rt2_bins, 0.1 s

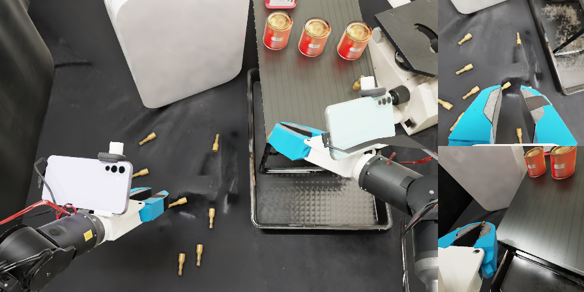R 367 -142 225, 64 53 -55, 34 -84 -42, 5. L 259 91 154, 49 -36 -79, -23 -93 28, 25. Camera 47 -20 886, 40 -1 -92, 1 -100 2

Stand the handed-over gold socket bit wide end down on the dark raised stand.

0 134 120 129 124 127 125 255 128 137 123 127 134 139 208
